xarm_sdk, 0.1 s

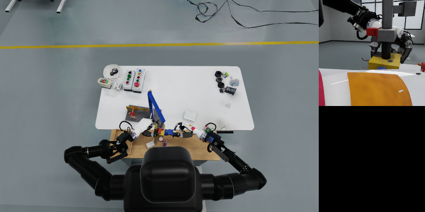R 314 -78 205, -22 97 4, 98 22 0, 13, tips -70 116 180, -79 161 199, -69 120 144, -87 119 134, -108 124 126. L 327 31 199, -19 -87 -46, 98 -20 -3, 64, tips -1 128 174, 1 212 182, 17 144 132, 32 153 122, 53 161 116. Camera -15 8 1237, 44 1 -90, 1 -100 -1
right.set_servo_cartesian([314.2, -78.2, 205.1, 3.1, -87.8, -80.4])
right.set_gripper_position(117)
right.move_thumb(-69.8, 116.5, 180.2)
right.move_index(-79.3, 160.7, 199.1)
right.move_middle(-69.1, 119.8, 144.5)
right.move_ring(-87.0, 119.3, 134.0)
right.move_little(-107.9, 124.2, 126.5)
left.set_servo_cartesian([326.7, 31.0, 198.8, -176.7, 62.7, 81.3])
left.set_gripper_position(580)
left.move_thumb(-1.1, 128.0, 174.1)
left.move_index(1.1, 211.8, 181.6)
left.move_middle(16.6, 143.6, 131.7)
left.move_ring(32.3, 152.7, 122.3)
left.move_little(53.2, 161.3, 116.1)

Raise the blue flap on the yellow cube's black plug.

right.set_servo_cartesian([313.3, -75.0, 211.9, -154.9, -84.6, 78.1])
right.set_gripper_position(0)
right.move_index(-79.3, 160.6, 199.1)
left.set_servo_cartesian([326.8, 31.1, 198.8, -176.7, 62.7, 81.3])
left.set_gripper_position(439)
left.move_thumb(-1.1, 127.6, 174.1)
left.move_index(1.1, 211.7, 181.6)
